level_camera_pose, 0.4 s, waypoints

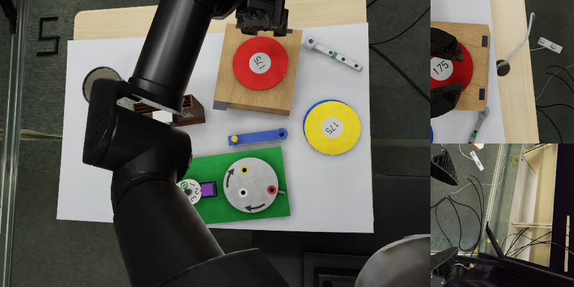R 560 670 323, -20 57 80, 97 0 24, 92. L -15 738 320, 3 99 15, 99 -1 -14, 34. Camera 865, -17 98 10, 99 17 0
R640667331480557580597500524092 L496685330503599515599499486034

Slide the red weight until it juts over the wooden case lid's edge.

L496684333502599514599500486034
